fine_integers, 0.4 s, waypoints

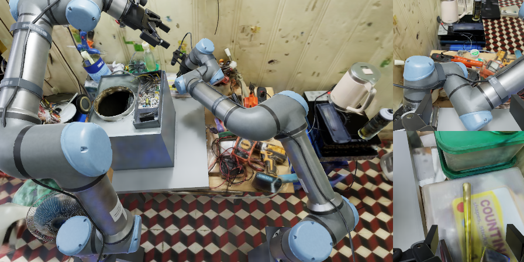R 790 119 125, 16 53 -83, 98 -21 5, 78. L 611 93 507, 7 -77 -64, -100 -8 0, 87. Camera -108 -33 999, 55 3 -84, 3 -100 -1
79024,11897,12498,-21134,-17251,-6835,7800,61069,9320,50698,17812,-16407,8391,8708

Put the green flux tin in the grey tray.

77020,-4856,25012,-21371,-19850,-5958,7792,61068,9298,50697,17810,-16415,8404,8758
